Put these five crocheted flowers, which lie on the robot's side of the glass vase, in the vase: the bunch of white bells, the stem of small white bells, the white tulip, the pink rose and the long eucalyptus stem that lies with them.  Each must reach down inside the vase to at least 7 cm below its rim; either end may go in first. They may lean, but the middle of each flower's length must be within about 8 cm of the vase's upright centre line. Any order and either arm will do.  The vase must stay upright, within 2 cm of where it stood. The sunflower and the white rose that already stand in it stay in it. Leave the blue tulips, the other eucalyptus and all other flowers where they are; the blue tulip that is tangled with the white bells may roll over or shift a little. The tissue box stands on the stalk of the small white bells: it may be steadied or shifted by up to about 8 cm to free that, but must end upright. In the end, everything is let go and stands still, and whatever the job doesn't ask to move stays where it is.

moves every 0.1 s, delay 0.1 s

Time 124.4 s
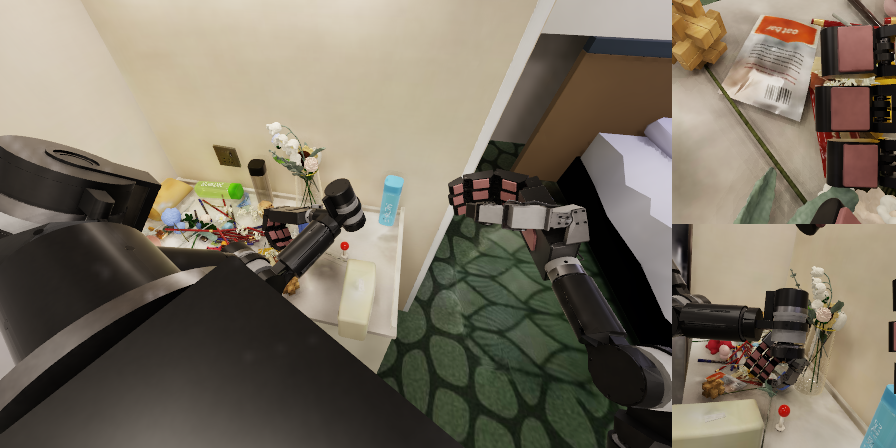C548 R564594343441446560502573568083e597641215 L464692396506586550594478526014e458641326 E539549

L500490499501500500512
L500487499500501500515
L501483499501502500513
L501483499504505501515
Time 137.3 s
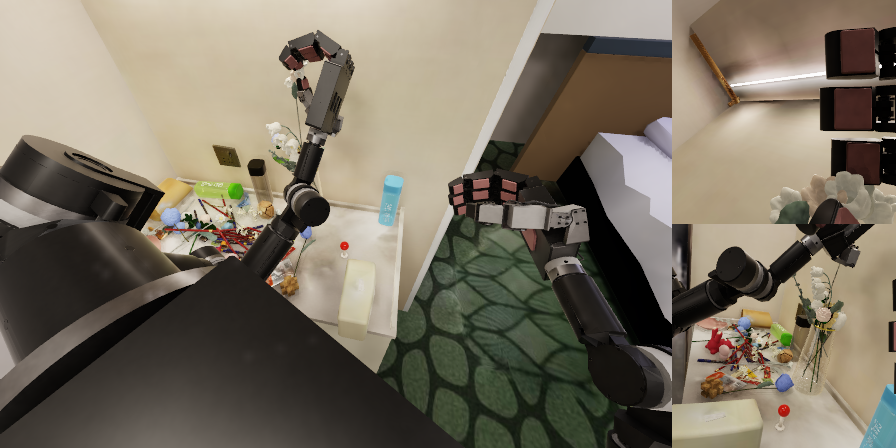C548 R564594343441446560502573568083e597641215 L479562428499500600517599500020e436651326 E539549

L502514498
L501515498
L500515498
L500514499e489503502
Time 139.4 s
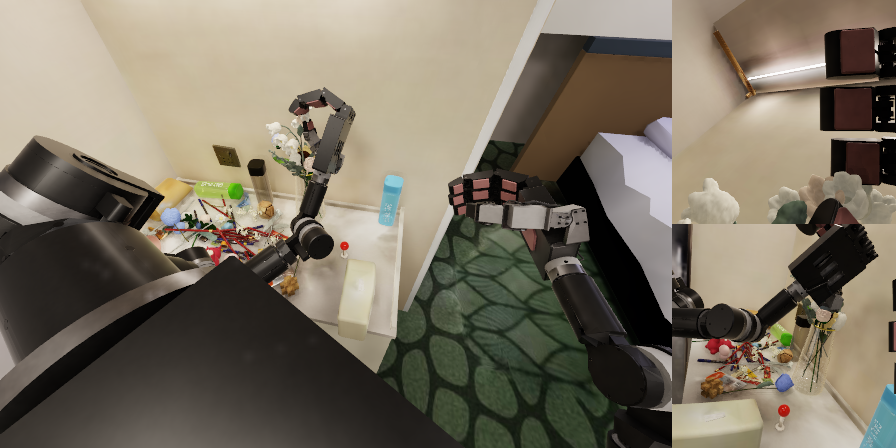C548 R564594343441446560502573568083e597641215 L481588424498499600514599501019e424654325 E539549

L501514498
L501510498
L501507499
L501503500
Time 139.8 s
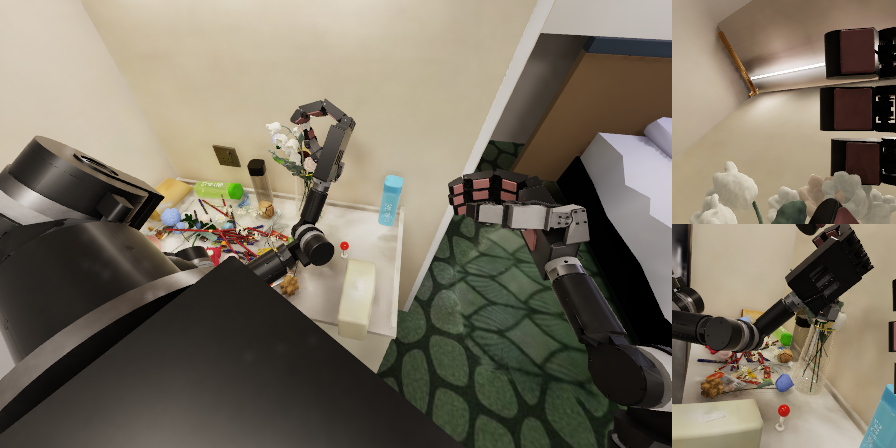C548 R564594343441446560502573568083e597641215 L481593423498498600514599502019e423654325 E539549

hold
hold
hold
L500500500500500500505
L500500500500500500505
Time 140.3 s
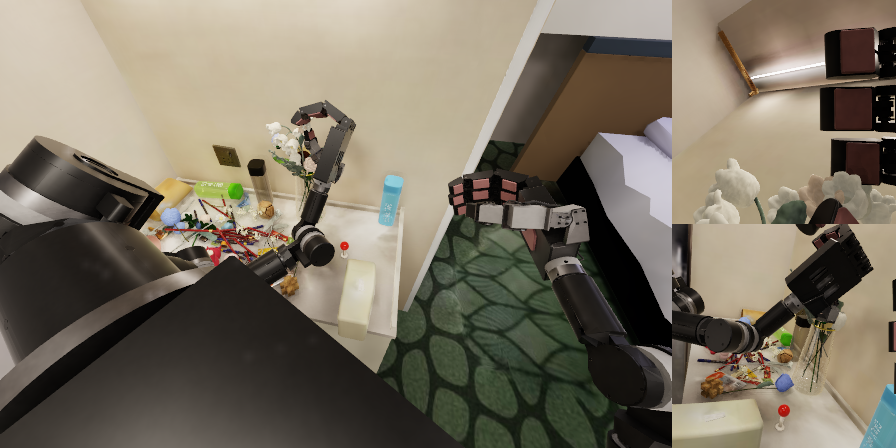C548 R564594343441446560502573568083e597641215 L481593423498498600513599502024e423654325 E539549

hold
hold
hold
L500502500499500499513
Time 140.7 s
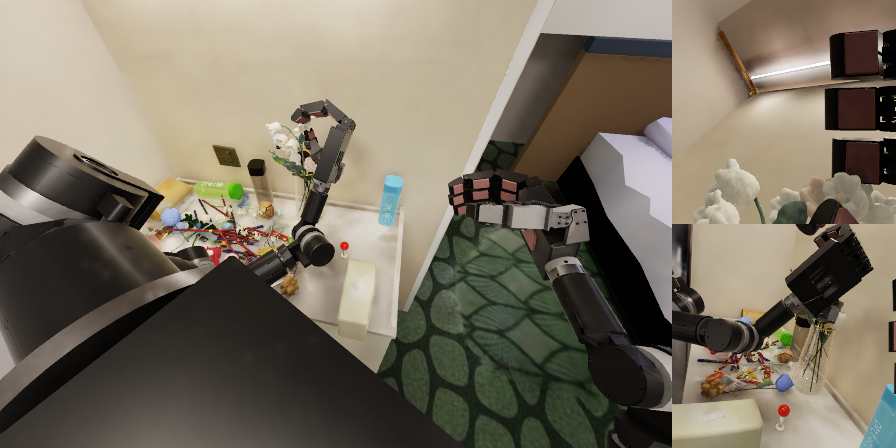C548 R564594343441446560502573568083e597641215 L481593423498498600513599502024e424654324 E539549

L499503500498501498513
L499505500495501496500
L499508500493501495500
L499510500492502493500
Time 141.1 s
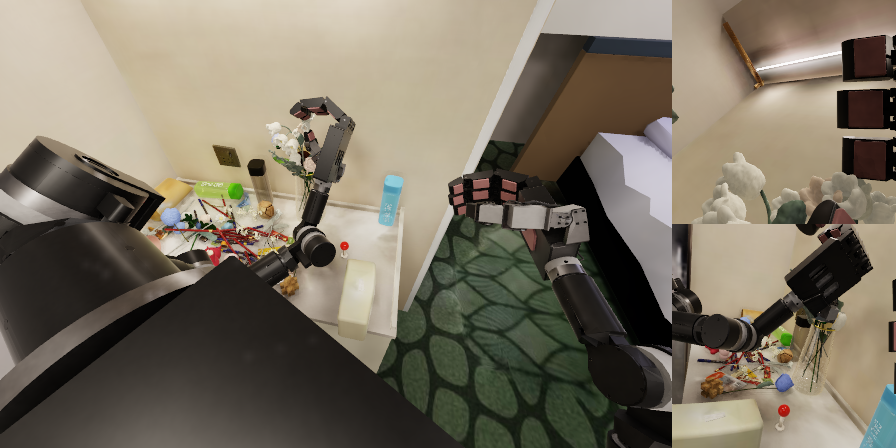C548 R564594343441446560502573568083e597641215 L481595423499505600519598495036e426654321 E539549

L499511500491502492500
L499511499491502493500
L499511499491502493500
L499512499492502493500
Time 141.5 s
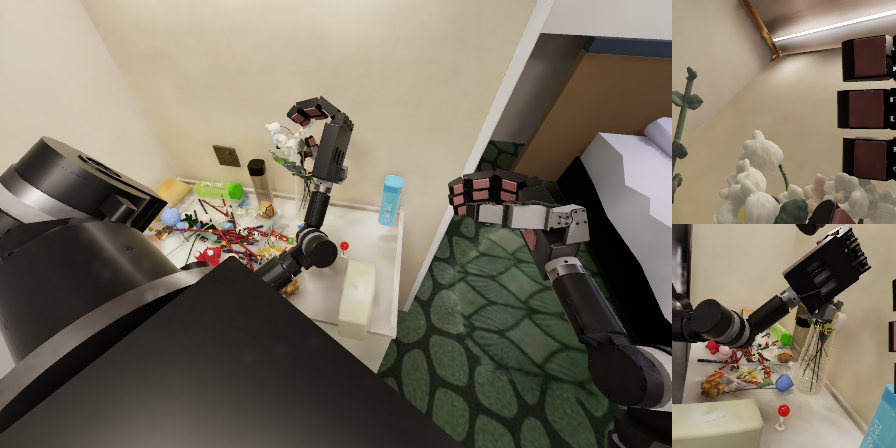C548 R564594343441446560502573568083e597641215 L480599423504518598529594481036e430655314 E539549

L499513499493502494500
L500512500494502495500
L500511500494502495500
L499508499496502496500
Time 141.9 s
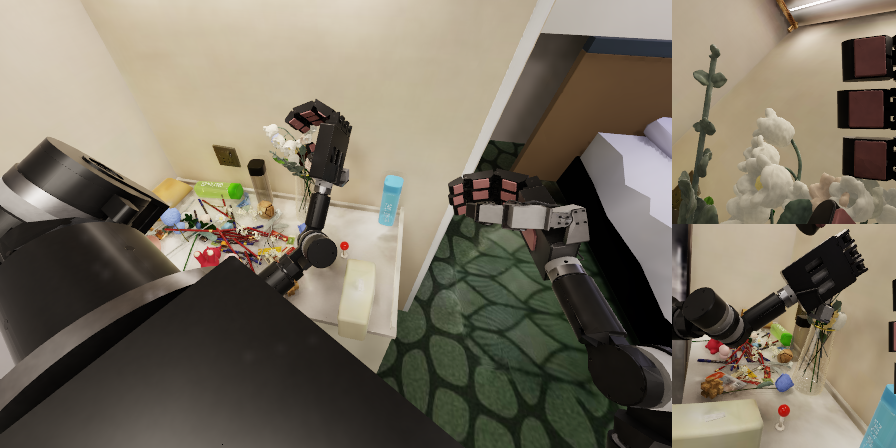C548 R564594343441446560502573568083e597641215 L480604423509527596536589471036e432654309 E539549

L499505499498501497500
L500502500
hold
hold
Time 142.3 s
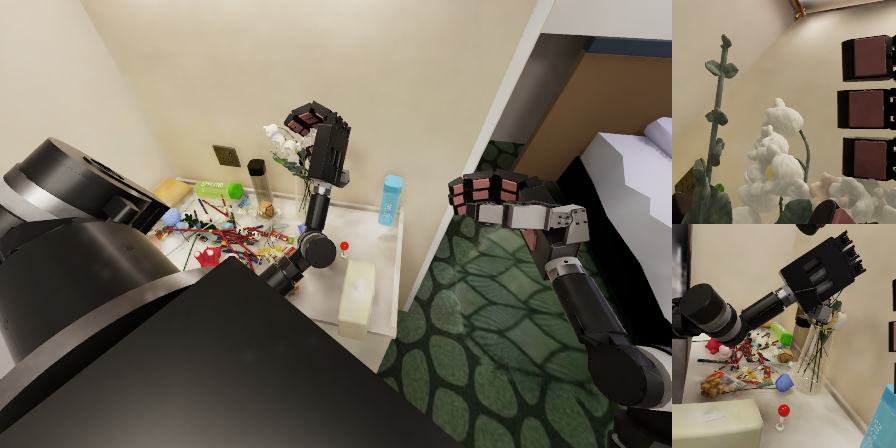C548 R564594343441446560502573568083e597641215 L480605423510529595538587469036e433654307 E539549

hold
L500501500499500500505
L500501500499500500505
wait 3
L500500500500500500513
L500500500500500500513
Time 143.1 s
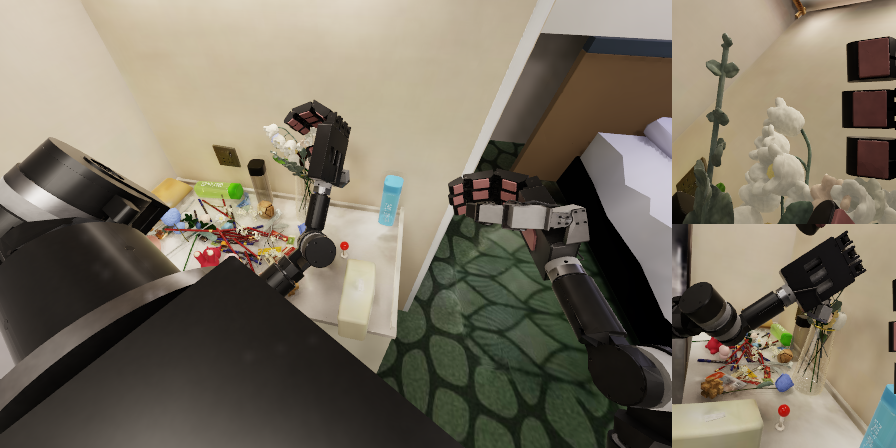C548 R564594343441446560502573568083e597641215 L480606423510530595538587469050e433654307 E539549

hold
hold
hold
hold
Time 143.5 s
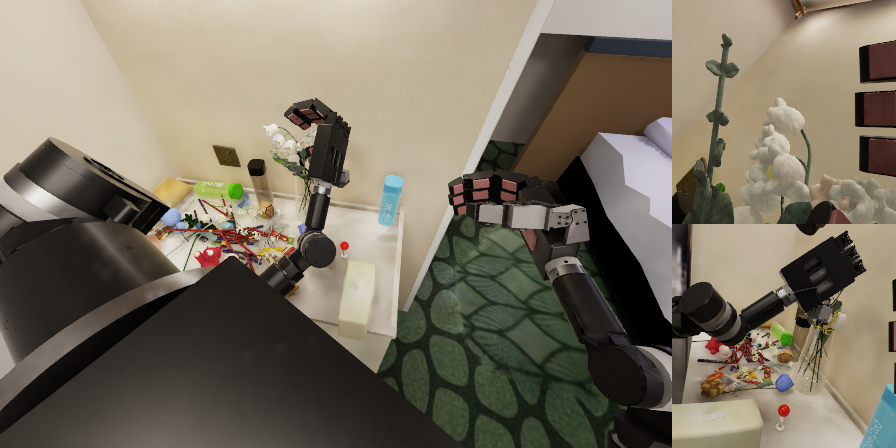C548 R564594343441446560502573568083e597641215 L480606423510530595538587469053e434654307 E539549

hold
L500500500500500500514
L501500500500500500514
L503500498500500500511
L504500496501500500506
L506501494
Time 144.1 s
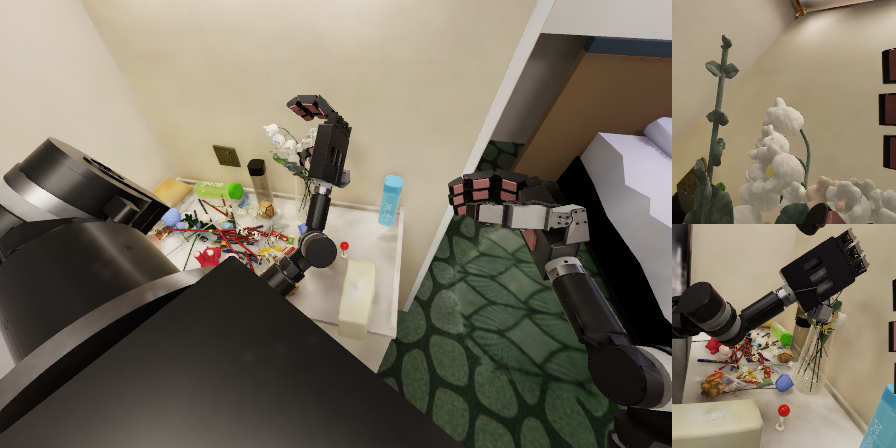C548 R564594343441446560502573568083e597641215 L481606422510529595538587469074e434654306 E539549

L508501494
L510500492
L512500489
L516500486
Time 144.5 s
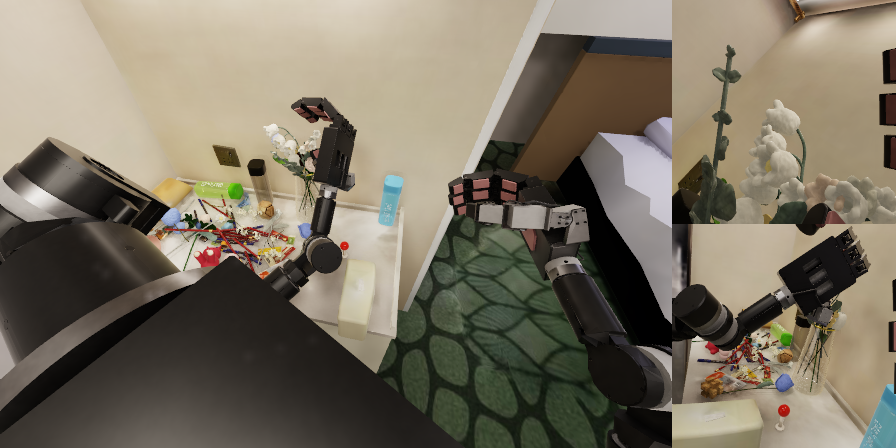C548 R564594343441446560502573568083e597641215 L485606418510529595538587469073e437653305 E539549

L519500484
L523499481
L525498479
L529496476
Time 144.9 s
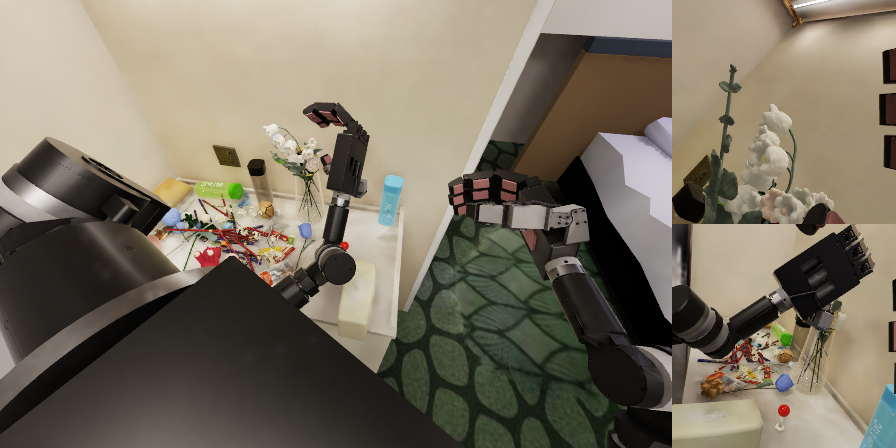C548 R564594343441446560502573568083e597641215 L494605410510529595538587470073e443652301 E539549

L534494473
L534494474
L531494476
L523495482
